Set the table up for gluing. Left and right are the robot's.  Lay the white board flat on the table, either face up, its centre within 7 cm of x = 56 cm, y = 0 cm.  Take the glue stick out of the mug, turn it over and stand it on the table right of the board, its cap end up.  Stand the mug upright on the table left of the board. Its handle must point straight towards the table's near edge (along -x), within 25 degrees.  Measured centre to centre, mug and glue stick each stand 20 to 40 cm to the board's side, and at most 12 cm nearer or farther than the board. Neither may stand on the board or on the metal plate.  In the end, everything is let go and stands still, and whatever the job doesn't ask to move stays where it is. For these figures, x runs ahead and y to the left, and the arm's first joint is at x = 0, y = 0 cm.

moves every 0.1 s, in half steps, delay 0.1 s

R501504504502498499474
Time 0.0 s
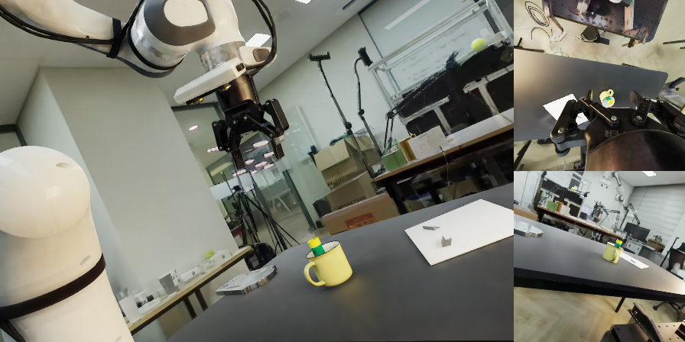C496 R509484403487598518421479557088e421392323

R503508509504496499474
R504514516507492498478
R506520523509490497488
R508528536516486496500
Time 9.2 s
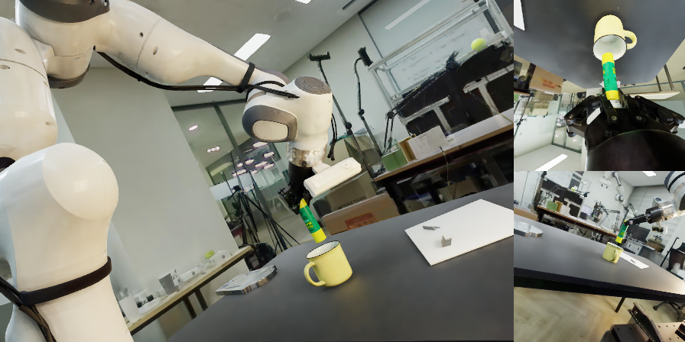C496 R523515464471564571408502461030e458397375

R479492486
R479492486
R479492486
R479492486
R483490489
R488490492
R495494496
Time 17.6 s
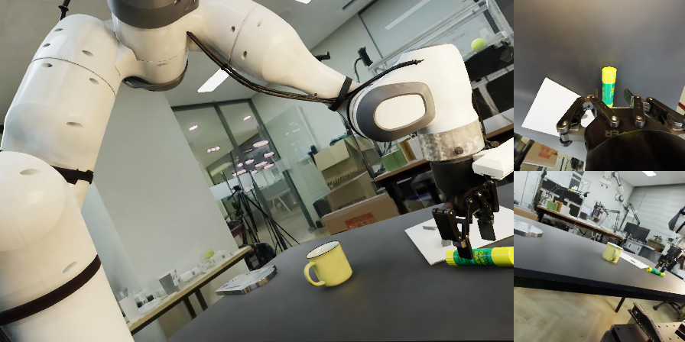C496 R577557392487595528408499460064e494419370

R498504508541494516500
R499512510537494515500
R500516515537494515500
R499516516537496515500
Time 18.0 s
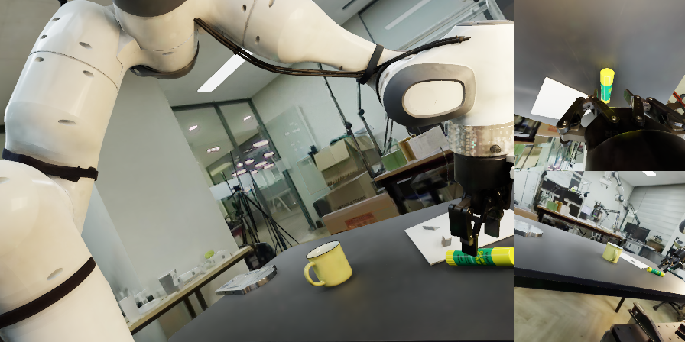C496 R577555390479587544409499459064e499421361

R503516511535496515500
R503516509528496510500
R503514511522496509500
R501512517517496505500
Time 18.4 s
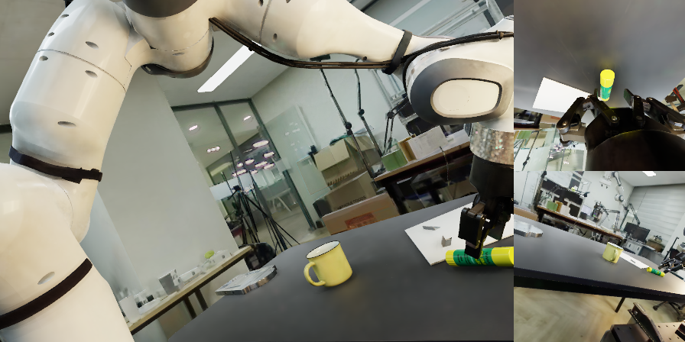C496 R578556388474580554409499459064e503425357

R498508520513496504500
R496508520512498503500
R495508517510498503500
R495508515510498503500
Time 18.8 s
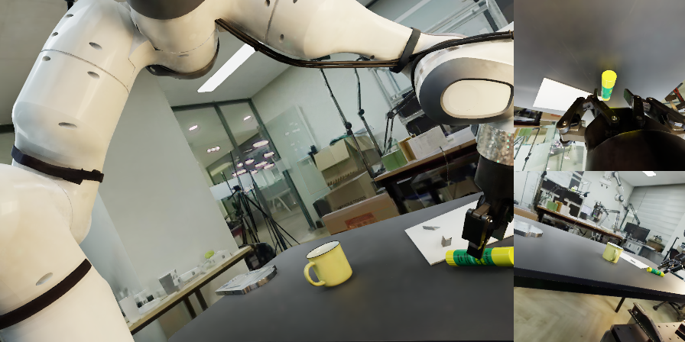C496 R578557389474579555409499458064e504427357

R496508513510498503500
R494508513510498503500
R494508513510498503500
R494508513510498503500
R494508513510498503500
R494508513510498503500
R495510509508498502500
R498508506
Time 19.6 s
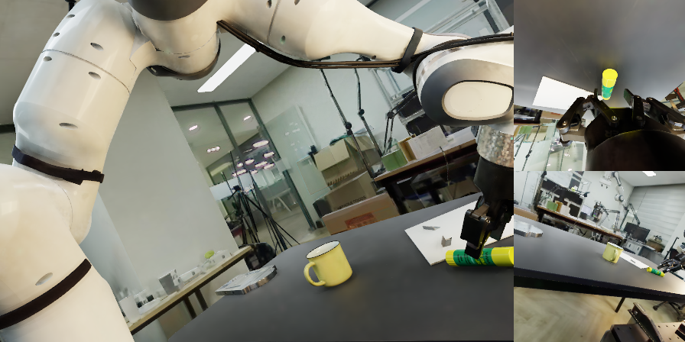C496 R578557391473577557409499458064e505427357

R499504504
hold
R501498504
R499496502
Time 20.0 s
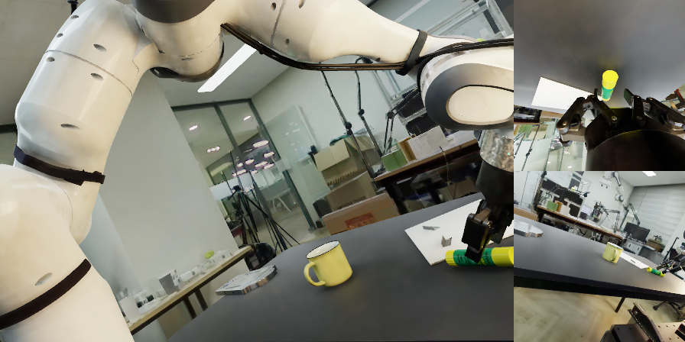C496 R578558391472577558409499458064e506429357

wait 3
R499502504
R499506504
R498516506
R500526508
R500534508
R502538509
R505534506
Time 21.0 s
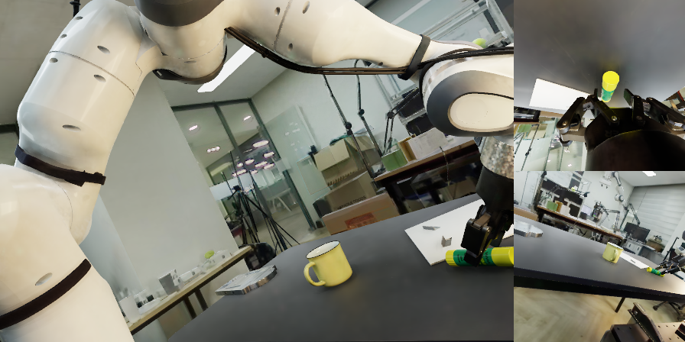C496 R576561392471576558410498457064e507430357

R509528505
R510520501497500495460
R513512500497500495460
R511508499497502495460
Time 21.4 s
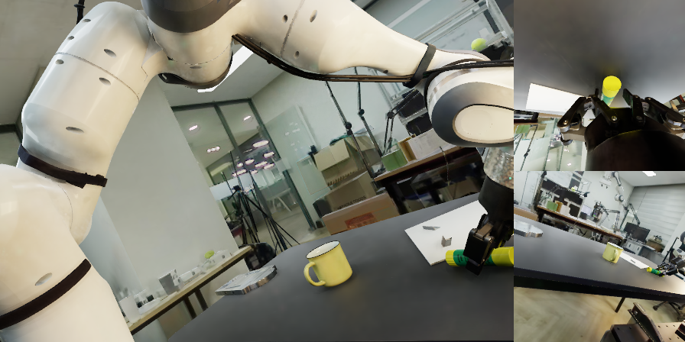C496 R576564393470575559410498456050e508432357

R511508499497502495460
R509508498497502495460
R507508498497502497470
R507508498497502497470
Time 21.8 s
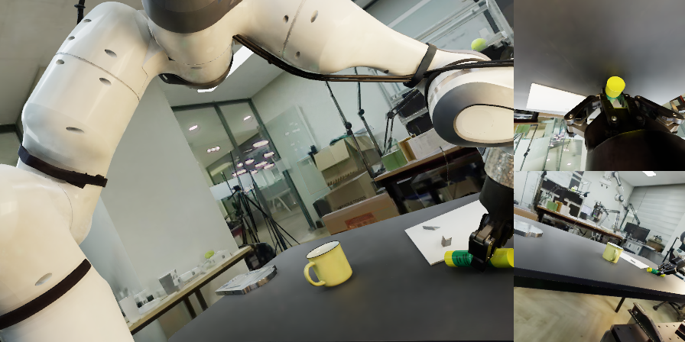C496 R576563393470575559410499456030e508433357

R507508498497502497470
R507508498
R507508498
R507508498
R507508498
R503502497495502496490
R503496497493502496490
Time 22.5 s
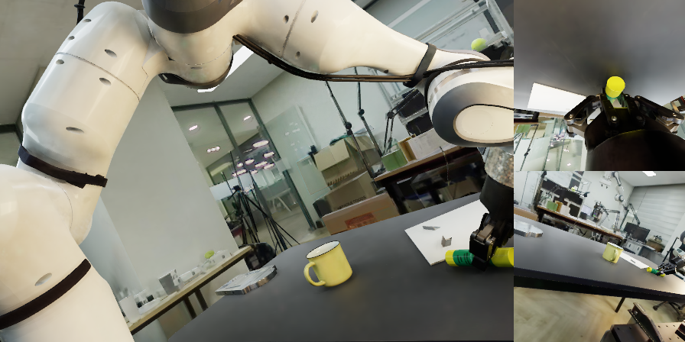C496 R577563393471576559410500457030e508432357

R501480496487502494490
R497464495483500493490
R489454495474500490490
R479446492467500490490
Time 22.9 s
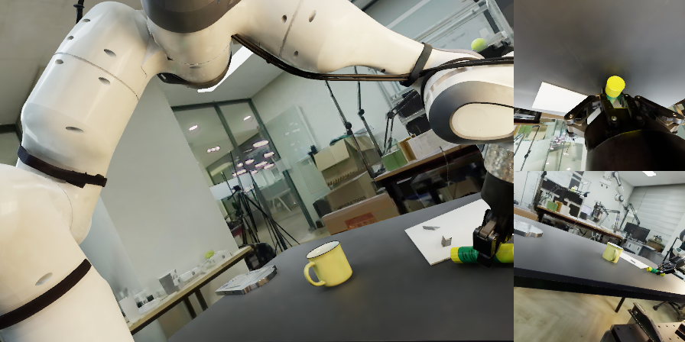C496 R581562393476580555409502458030e506430359

R473442492460500488490
R469440491455500485490
R468444488451500483490
R466446488449500481490
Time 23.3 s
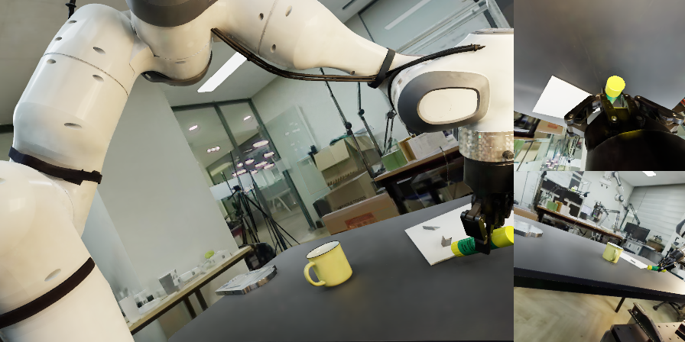C496 R582557394483591538410502457030e500423365

R465452485449502481490
R466456482449502481490
R468460480449502481490
R471462479450504479490
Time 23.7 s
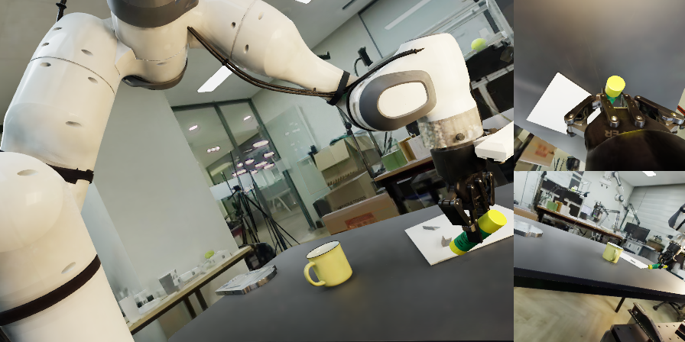C496 R582553394494599514410501456030e491418374

R473466479450504479490
R475470480450504479490
R477472481450504477490
R480474482450504477490
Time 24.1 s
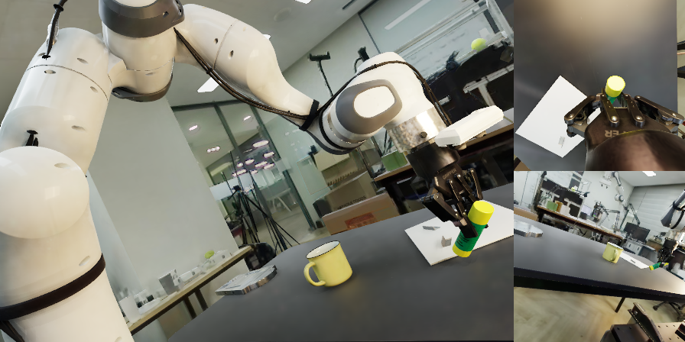C496 R580550393505599489410500456030e483416384

R485480479450504477490
R490484478449504475490
R496488478449504475490
R499490477447504474490
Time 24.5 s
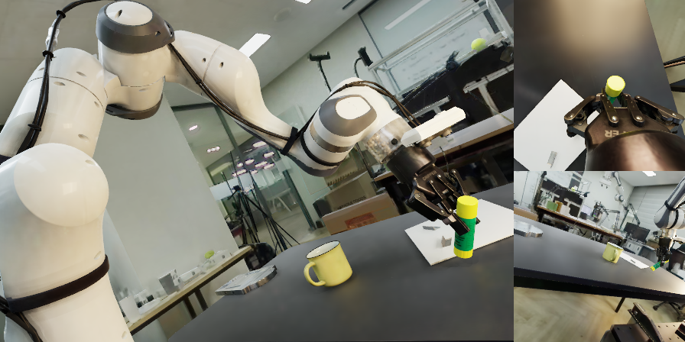C496 R579548393516593466410499456030e475419394

R500488477449504475490
R501486475447504474490
R505480476450504477490
R509476478454504478490
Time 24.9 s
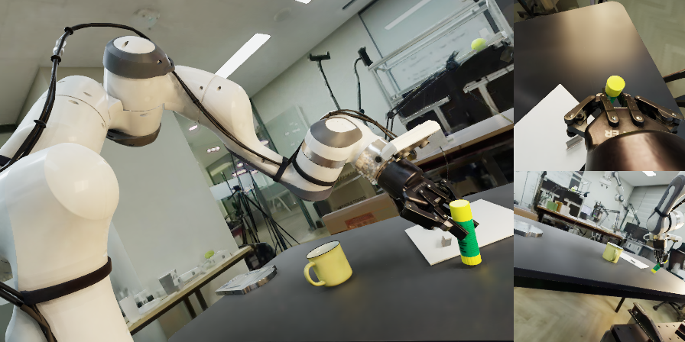C496 R578550392526581447410499455030e468426405

R512474481462506480490
R512472481470506483490
R509470482475506486490
R508470481477506487490
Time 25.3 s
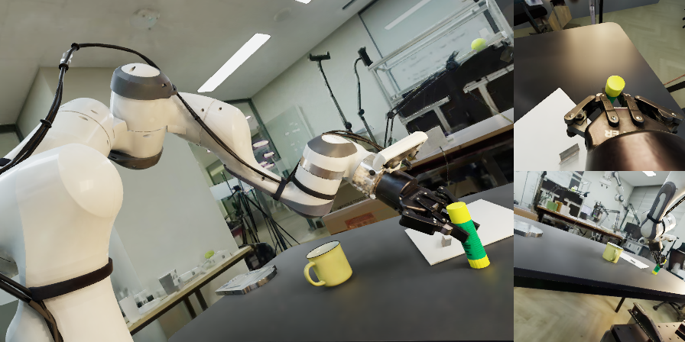C496 R578550392531571437411499455030e464433412

R505470483482506491490
R503470484486506492490
R502470486490506493490
R500470485489506495490
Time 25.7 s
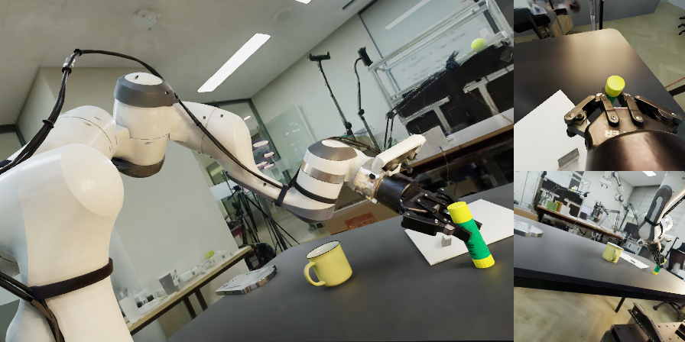C496 R579550392533568434411499455030e464436414

R500470485491506495490
R498470485491506495490
R498470485491506495490
R498470485491506495490
R498470487491506495490
R500470487491506495490
R500470487491506495490
R500470487493504494490
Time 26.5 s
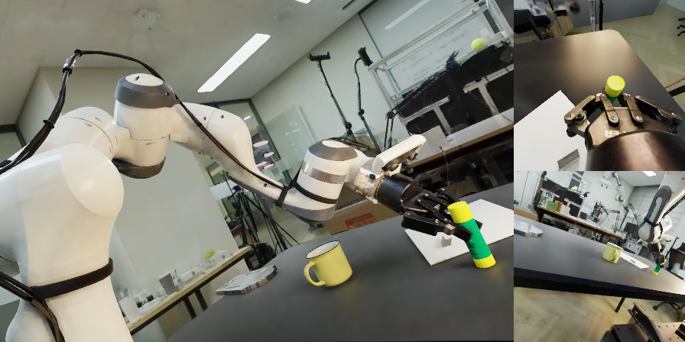C496 R579550391532567433410499456030e464437414

R498470487493504494490
R498470485493506494490
R498472487493506496490
R498472487493504496490
R498476487493504496490
R498480487493504496490
R498486487493504496490
R498492487492504498490
R497496489492504498490
R497502491492506498490
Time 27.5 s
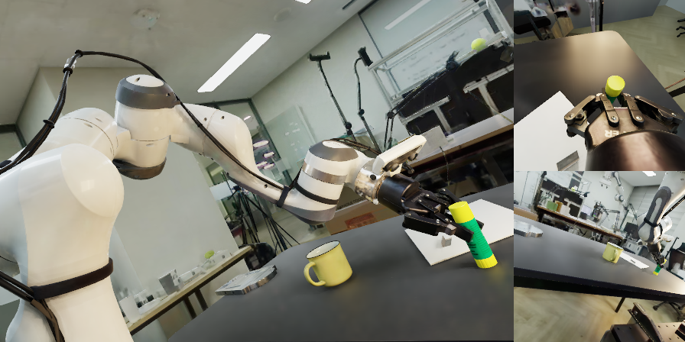C496 R579550391533566433411499455030e464437414

R497506491494506498490
R497510491494506498490
R495510490494506498490
R495510490496506499490
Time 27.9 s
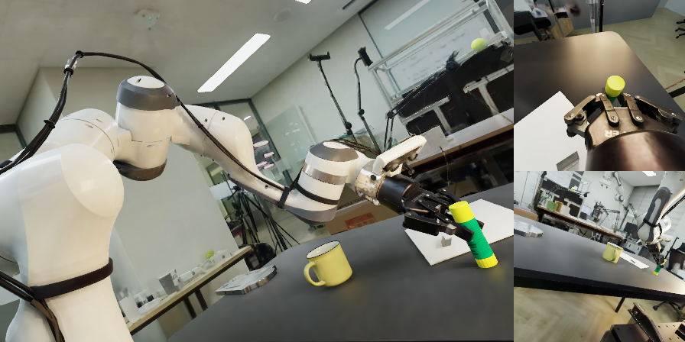C496 R580550391533566432410498456030e464438415

R495510490496506499536
R495510488496504499536
R495510488496504499536
R499502489497504497527
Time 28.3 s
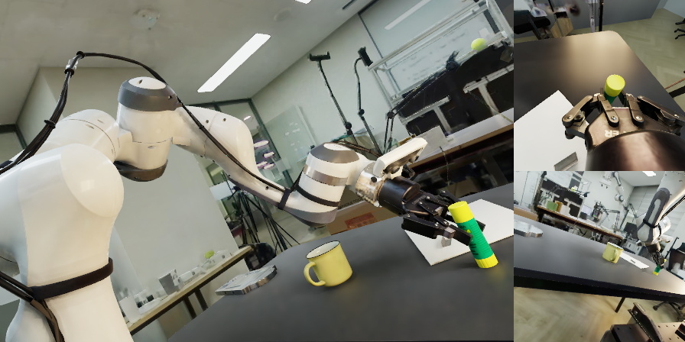C496 R579552390532565431410497456048e464439415

R502494494499504496518
R504488495499504496508
R503488497499504496500
R503488497499504496500
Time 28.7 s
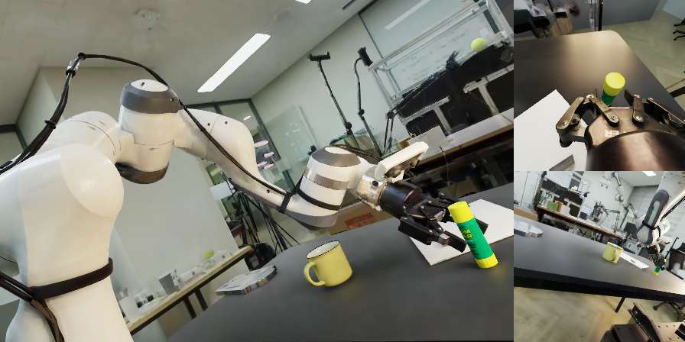C496 R579553391532565431410497456066e464440415

R504488495499504496500
R502488494499504496500
R502488494499506498500
R502488494
R502488494
R499484498
R495480503
R487466517
R479454529
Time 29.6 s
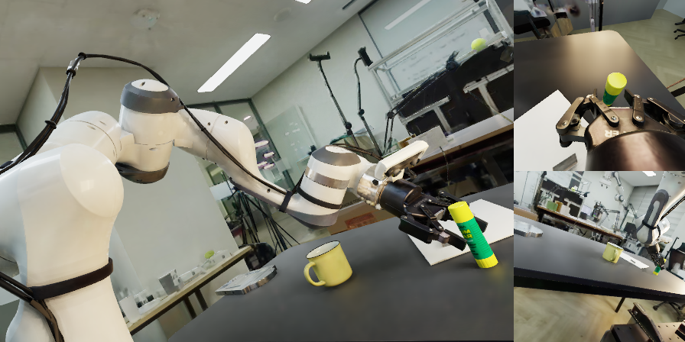C496 R579552391532565431410498456066e464439415

R464440552502504501500
R451428569506504502500
R440426576513504506500
R434432576520506510500
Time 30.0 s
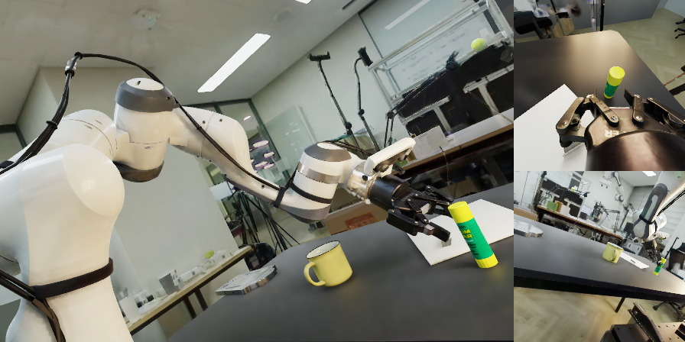C496 R576547402533567433411499455066e461436414

R431440571523506513500
R440456547521508513500
R438464546523508515500
R433468551525506516500
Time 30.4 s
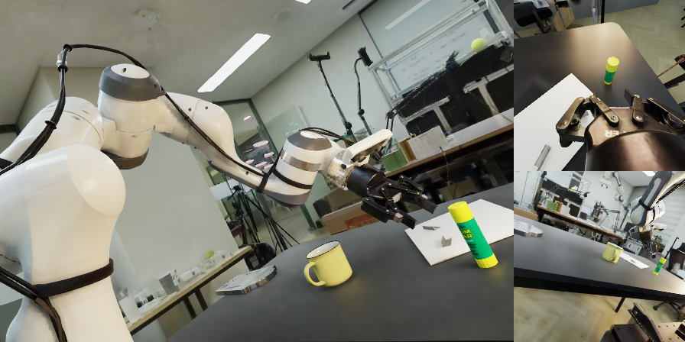C496 R571540413530574440410501456066e458428411

R424470561528504519500
R430472548524504517500
R427472549525504520500
R424474553525504520500
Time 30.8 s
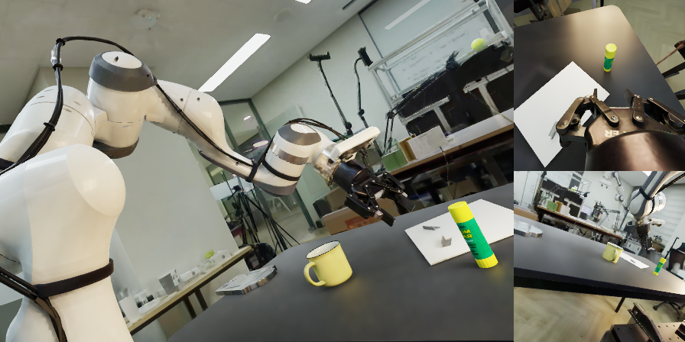C496 R565538423527582449410502456066e457422407

R422476560529502521500
R430480546523502519500
R431482549525502520478
R430486552527502521478
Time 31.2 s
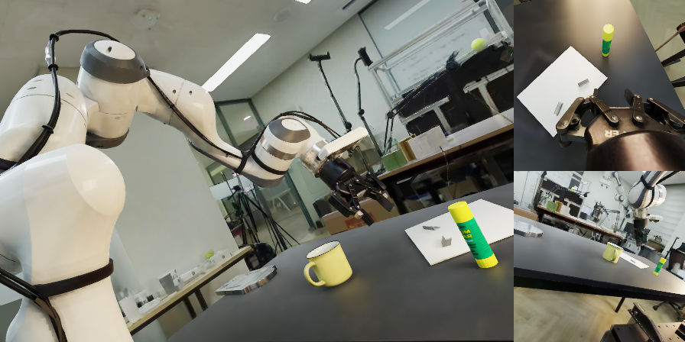C496 R558536434521589460410502457062e457418404

R426488560529502521482
R436488546524500517492
R439492551525500516500
R437498557527500516500
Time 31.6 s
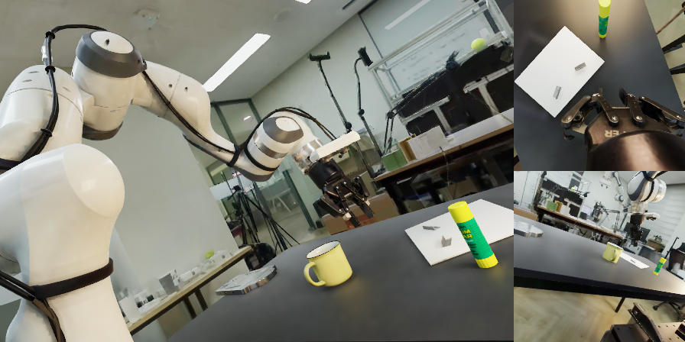C496 R550536444514594471409501458044e457415401

R435502566530498517500
R447500547525498514500
R450498544523498513500
R453498540521498513500
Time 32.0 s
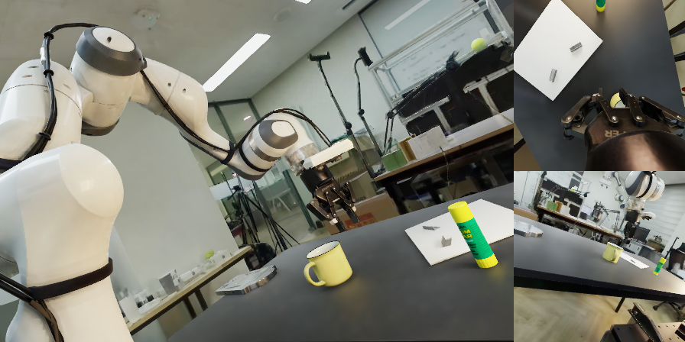C496 R544537454509598482409500458044e458414400

R453498538521498513500
R460496530518498509500
R464496525516500509500
R468494518514500508500
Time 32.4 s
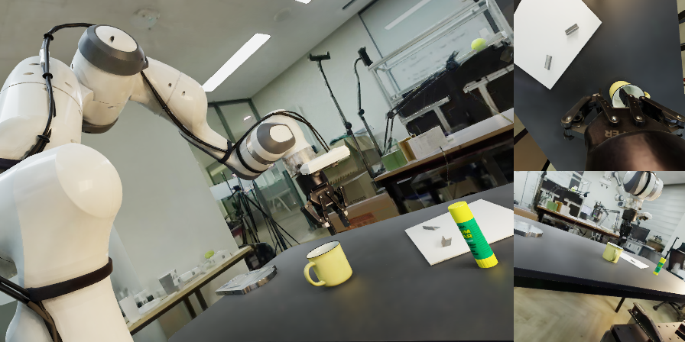C496 R539538461505599490409500458044e458413399

R469494514512498508500
R472494510511498505500
R474494509511498505500
R476494503509498505500
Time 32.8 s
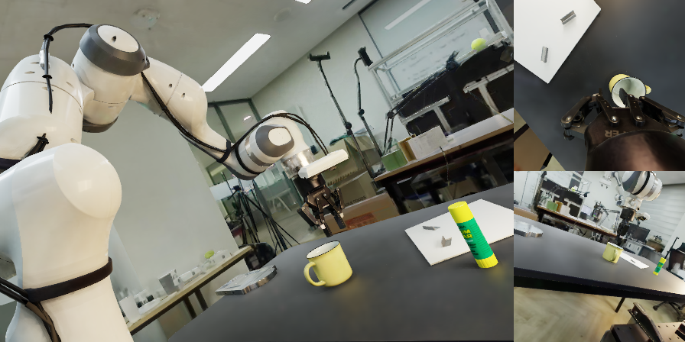C496 R537539465503600495409500458044e459413399

R477494501509498505500
R477492501509498505500
R477492500507498504500
R478492496505498504500
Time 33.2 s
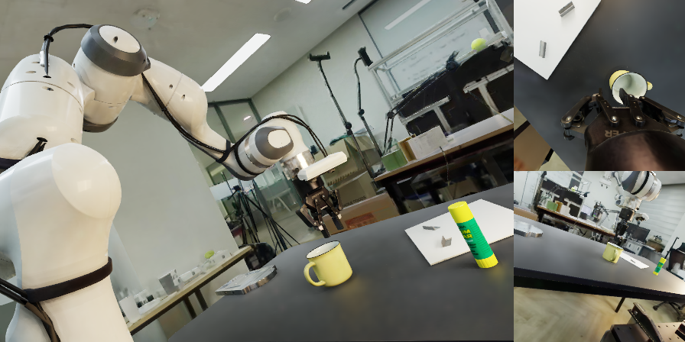C496 R536539467502600498409500458044e459413399

R482492491505498504500
R484492489
R485490487
R485490487
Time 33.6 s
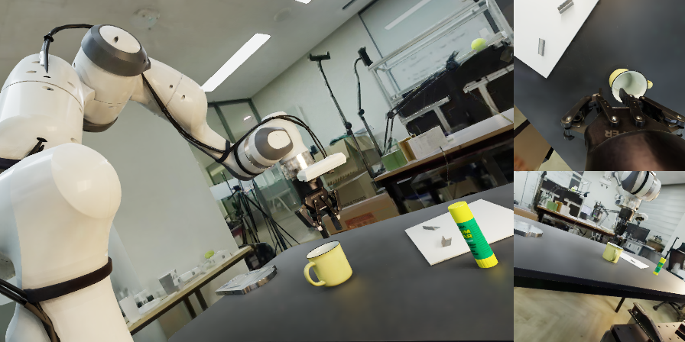C496 R536539468501600498409500458044e459413399

R484490489
R483492489
R483492489
R483492489
R483492487
R485492487
R487492488
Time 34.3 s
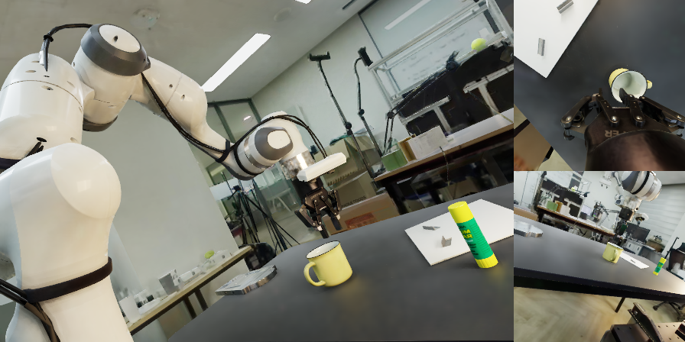C496 R535539467501600499409500458044e459413398

R488492490
R488494492
R488494492
R490496493
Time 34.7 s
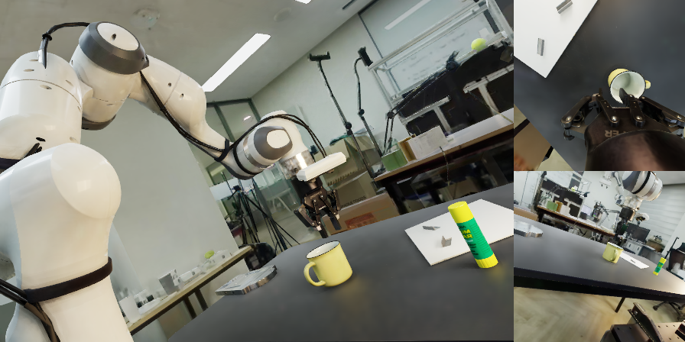C496 R534539467500600499409500458044e459412398

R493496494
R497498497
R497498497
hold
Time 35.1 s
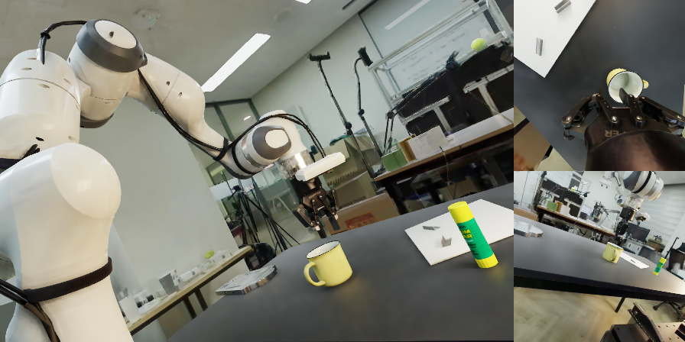C496 R534538466500600500410500457044e459411397

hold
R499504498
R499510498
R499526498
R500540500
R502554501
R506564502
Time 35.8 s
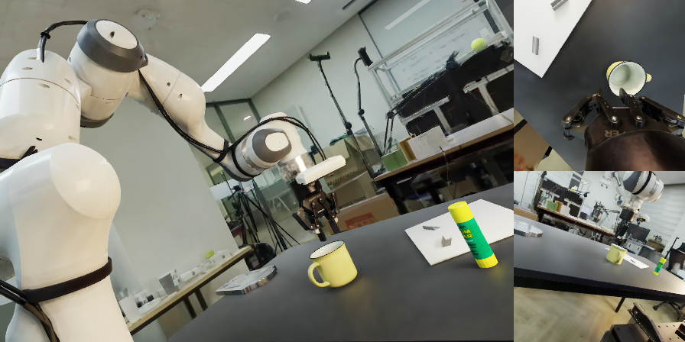C496 R532541466499600501410500457044e459412398

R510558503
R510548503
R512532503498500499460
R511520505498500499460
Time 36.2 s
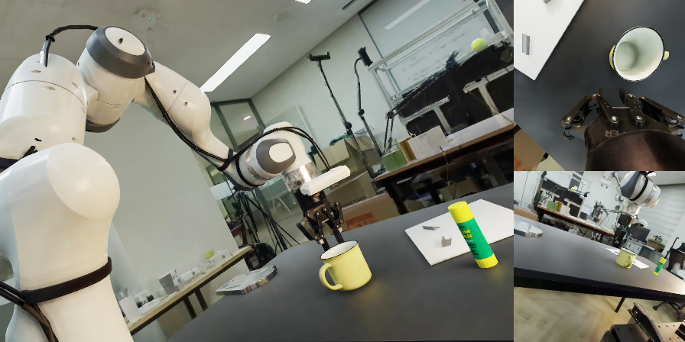C496 R532548465499600500409500458040e460414399

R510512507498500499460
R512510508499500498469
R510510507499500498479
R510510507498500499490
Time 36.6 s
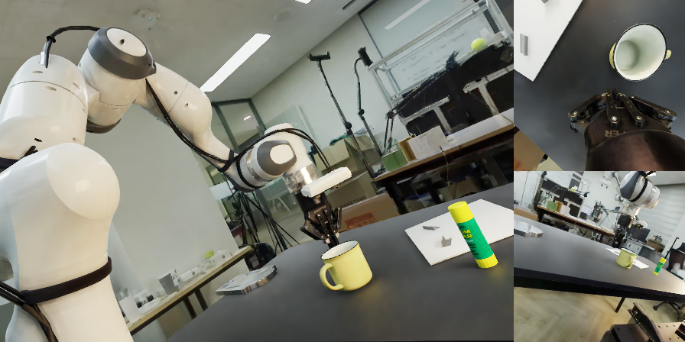C496 R532548465500600500409500458000e461415400

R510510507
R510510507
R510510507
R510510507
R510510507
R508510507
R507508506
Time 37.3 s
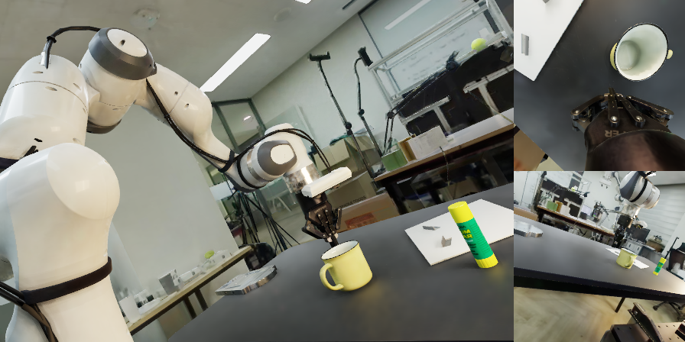C496 R533548466500600500409500458000e461415400

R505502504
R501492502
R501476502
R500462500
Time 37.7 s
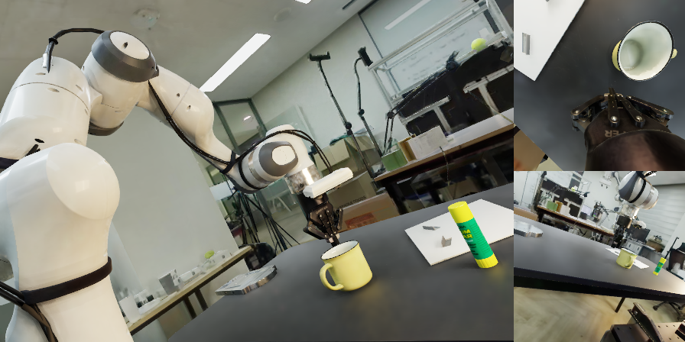C496 R534549467500600500410501457000e461416401

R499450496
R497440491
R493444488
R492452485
